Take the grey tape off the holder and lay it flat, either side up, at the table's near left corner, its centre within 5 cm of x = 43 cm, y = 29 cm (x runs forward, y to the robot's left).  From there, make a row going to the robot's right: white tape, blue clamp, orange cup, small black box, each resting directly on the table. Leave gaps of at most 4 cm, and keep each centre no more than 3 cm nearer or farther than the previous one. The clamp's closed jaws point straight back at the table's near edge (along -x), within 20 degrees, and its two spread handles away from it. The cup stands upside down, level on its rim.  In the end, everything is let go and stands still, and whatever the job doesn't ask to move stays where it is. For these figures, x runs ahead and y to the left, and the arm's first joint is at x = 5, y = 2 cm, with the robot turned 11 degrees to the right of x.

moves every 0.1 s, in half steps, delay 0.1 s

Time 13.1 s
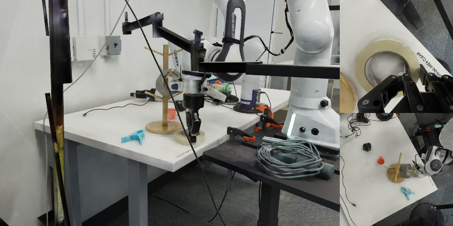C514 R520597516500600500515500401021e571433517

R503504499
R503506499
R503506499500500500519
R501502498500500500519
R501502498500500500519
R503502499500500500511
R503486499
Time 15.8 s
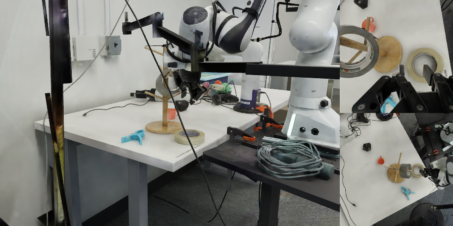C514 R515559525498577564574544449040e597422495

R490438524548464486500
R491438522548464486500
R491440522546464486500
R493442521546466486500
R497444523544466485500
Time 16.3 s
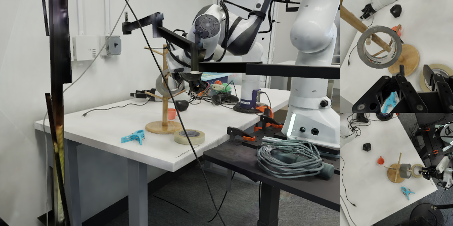C514 R512550528485558580585549480040e598422493

R503452520539470486500
R505458516532476487500
R509466514523486490500
R510470512516492490500
R509476509514496491500
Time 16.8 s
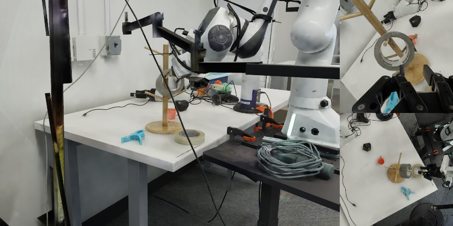C514 R511546530476547585588548498040e599422492

R510478507511496492500
R510480507510498494500
R510482507508498493500
R509484505507498495500
R507490504
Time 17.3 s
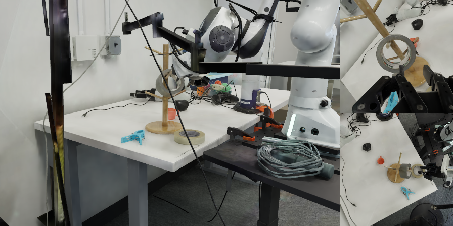C514 R511544531475544586589546502040e600422491

R507494504
R505500503
R505504503
R502504501
R500504500
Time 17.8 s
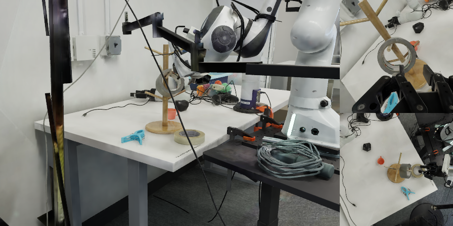C514 R512543531476543587589545503040e602422489

R498504499
R496504498
R497504496
R497504496
R497502496
R496502498
R496502498
R496502498
R496502498
R496502498
R496504498
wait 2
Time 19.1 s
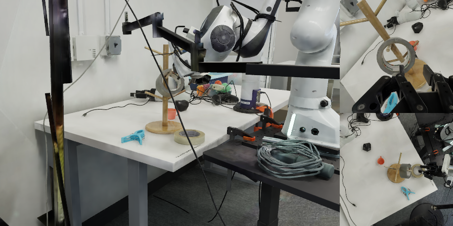C514 R512543531476544587589545502040e602422489

hold
hold
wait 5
R499508520501498503500
R498518538501494503500
R495534561500492504500
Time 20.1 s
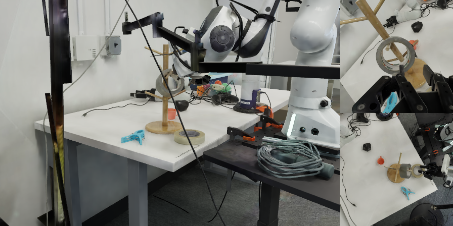C514 R511544532476544587589545503040e600422491

R498548578499490506500
R502546562497494505500
R500544552495496504500
R493538544497498505500
R489528535497496505500
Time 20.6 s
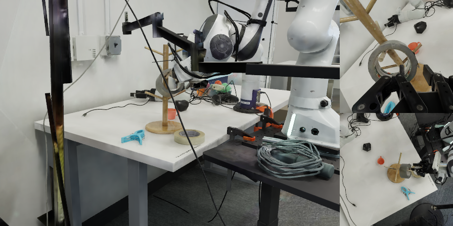C514 R511550545473544586589545505040e594422497

R486522527
R487516516
R490510506
R492506503500498504460
R494502503502498505460
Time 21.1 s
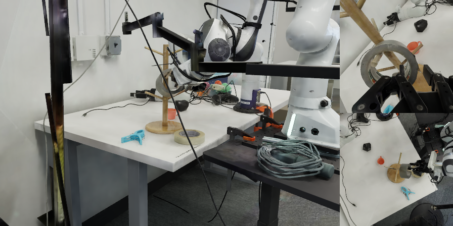C514 R510553548473545585589545505032e591423501

R496500500502498505463
R497498494502500505473
R497498494502500505476
R497498494502500505476
R497498494502500505476
R497498494502500505490
R497498494502500505490
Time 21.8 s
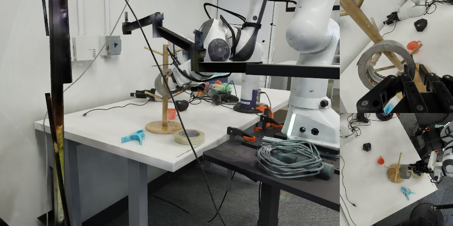C514 R510553548472545585589545505024e590423502

R497498496
R498492495
R498486495
R499472493
R502458492
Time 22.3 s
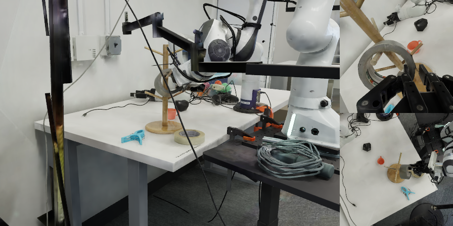C514 R509553547472545585588547505024e592423501

R508446480497498501490
R516434470493498496490
R524426454486496493490
R535422442482496491490
R540418435480496492490
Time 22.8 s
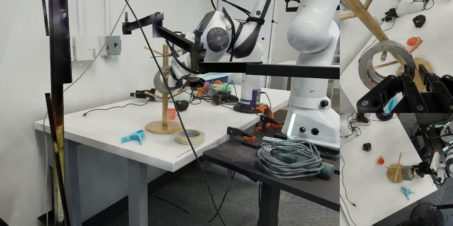C514 R510547539475554580590544498024e604422492

R542420432477494492490
R537430447480494494490
R531442462486494497490
R523460482492494498490
R518476496496494500490
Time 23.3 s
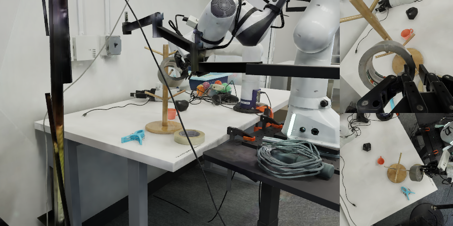C514 R514538529476563574591541495024e620423483

R514488503496494498490
R512492506
R511492506
R507490504
R507490504
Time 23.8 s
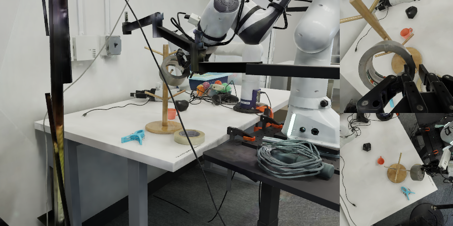C514 R515538529476564573592540495024e624423482

R505490503
R504494500
hold
hold
hold
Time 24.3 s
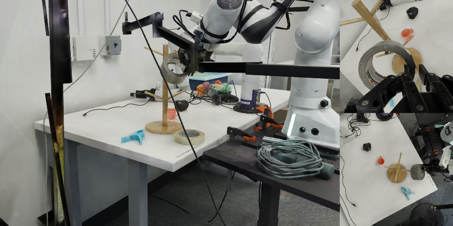C514 R516536529475564573592540497024e627424481

R497504501
R497504501
R497504501
R497504501
R497504501
R497504501
R497504501
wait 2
R496498500
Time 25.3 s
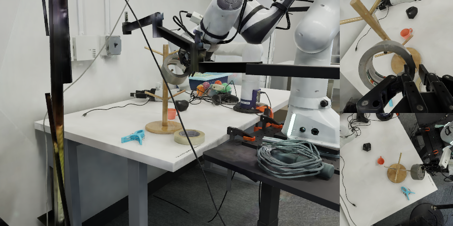C514 R516537529475564572592539496024e627424481

R496496500
R496496500
R496496500
hold
hold
hold
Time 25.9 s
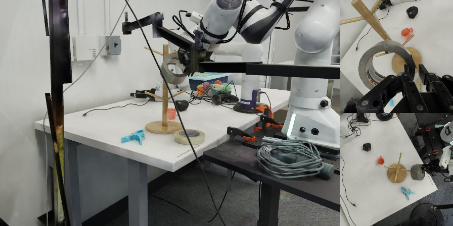C514 R516536529475564572592540496024e627424481

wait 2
R497490485495500497490
R491478470488500496490
R484466444480498492490
R478454425472496488490
R481450420473494486490
R487480421466494482490
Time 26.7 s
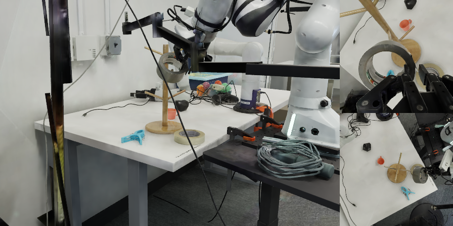C514 R512532520478575563593535491024e628423484

R494516425461492480490
R504558441462492478490
R505586455465494477490
R504604462465494480490
R503588468472494485490
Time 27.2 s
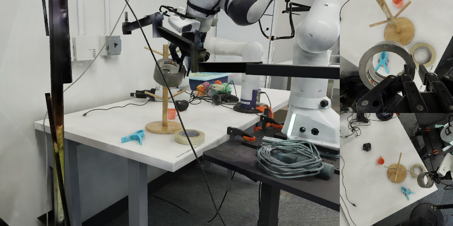C514 R511541511486589543597522487024e622421491

R503588468473494486490
R506590467472494488490
R508596463469494486490
R508582468474494489490
R509586469473494486490
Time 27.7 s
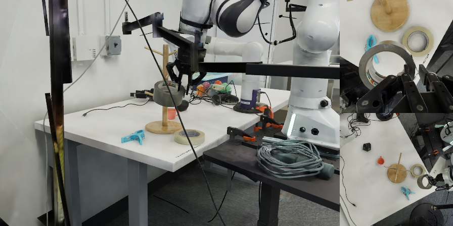C514 R511554508491595529598513486024e609420495

R509590466472492488490
R508598463469492486490
R508582468474494489490
R507584470474494489490
R503582468476494490490
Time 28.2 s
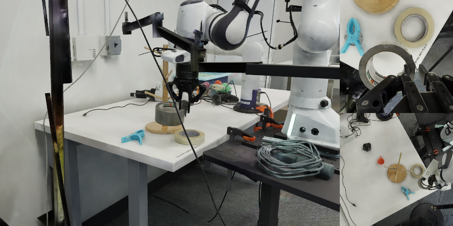C514 R512570505498599513599504486024e595422500

R501580467476494490490
R500570470480494490490
R499562477486494493490
R498552483491494495490
R499542488494496499490
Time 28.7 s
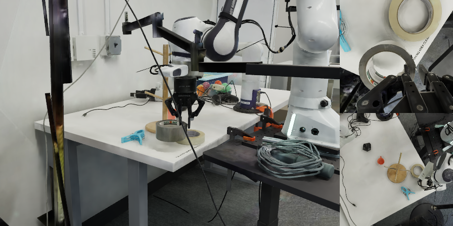C514 R512582502503600502599497488024e582426504

R500536491
R502530492
R503526495
R503520495
R503520495
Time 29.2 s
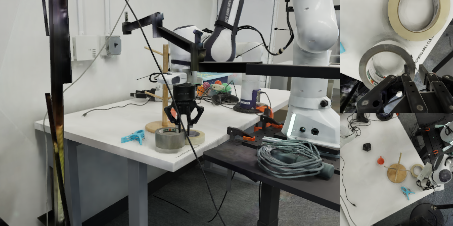C514 R512587501503600500599497487024e577428506

R504520493500494500490
R504518493
R503516490
R502510492
R502506492
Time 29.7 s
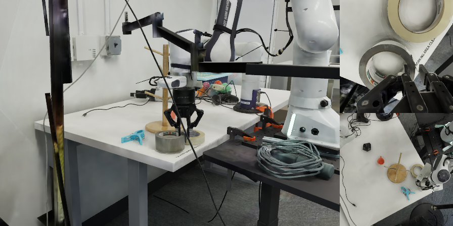C514 R512590502503600499599497487024e574430507

R504504493
R505502491
R505502491
R506502492
R505502494
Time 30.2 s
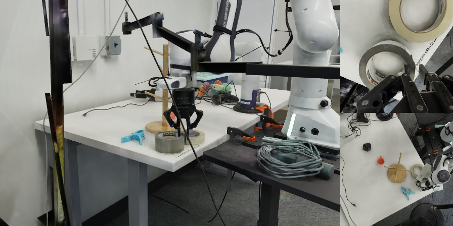C514 R512590501503600500599497489024e574430507

R506502497
R505500498
R505500498
R507500499
R507500499
R507500499
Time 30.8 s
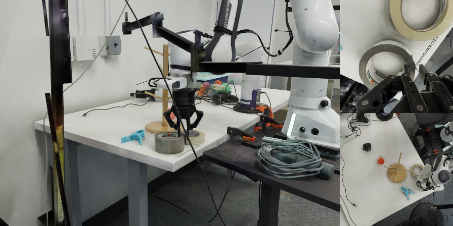C514 R512590501502600500599498490024e573430506

R507500499
R506500501
R506504501
R506506501
R506506501501500498514
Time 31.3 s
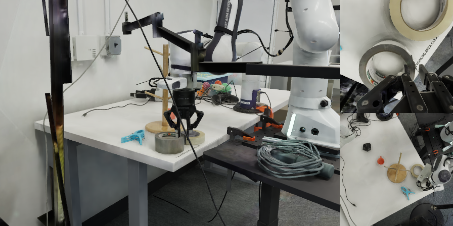C514 R512590501502600500599498490024e573430506

R506504501501500498512
R504504500501500498512
R502502501501500498505
R495484502
R493466501
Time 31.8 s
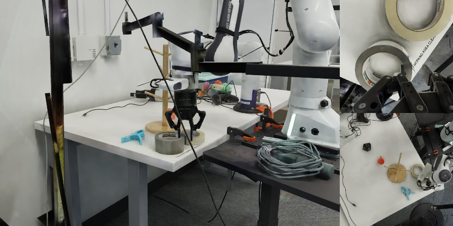C514 R513591500503600500599497489036e575429506

R493426501
R493388501
R468388506496500500500
R444402512492500503500
R424444517487500502522
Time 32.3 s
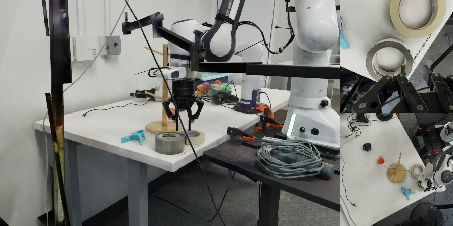C514 R509578501502600501599498487036e581426504

R412484517482502500522
R404512515480502499520
R417524508481500497510
R411532506479500498500
R406534503479500498500
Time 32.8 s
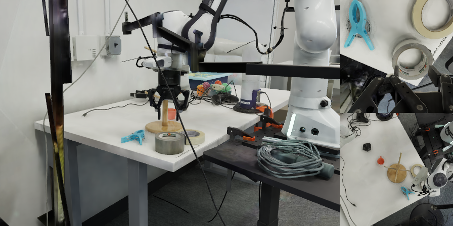C514 R496576505499600495599500484058e578428507

R396532505478500500500
R409526502480500499500
R409526507480502499500
R407526515483504498500
R411524515485504499500
